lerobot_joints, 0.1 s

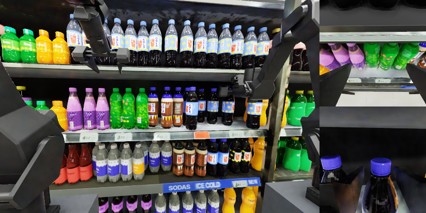R joints -21 107 52 58 -10 0, 504 -404 216, 98 -18 6, -18 -98 0, 46. L joints -1 69 73 -44 -1 0, 352 250 287, 77 1 -64, 1 -100 0, 86. Camera -134 77 194, 99 -8 -11, -8 -100 1
{"right_j1.pos": -20.5, "right_j2.pos": 107.1, "right_j3.pos": 52.3, "right_j4.pos": 58.1, "right_j5.pos": -9.8, "right_j6.pos": 0.4, "right_grip.pos": 53, "left_j1.pos": -0.6, "left_j2.pos": 69.3, "left_j3.pos": 73.2, "left_j4.pos": -43.5, "left_j5.pos": -0.8, "left_j6.pos": -0.3, "left_grip.pos": 100}

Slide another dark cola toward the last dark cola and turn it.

{"right_j1.pos": -20.6, "right_j2.pos": 108.1, "right_j3.pos": 53.6, "right_j4.pos": 57.8, "right_j5.pos": -10.4, "right_j6.pos": 0.4, "right_grip.pos": 19, "left_j1.pos": -0.6, "left_j2.pos": 69.3, "left_j3.pos": 73.2, "left_j4.pos": -43.5, "left_j5.pos": -0.8, "left_j6.pos": -0.3, "left_grip.pos": 100}
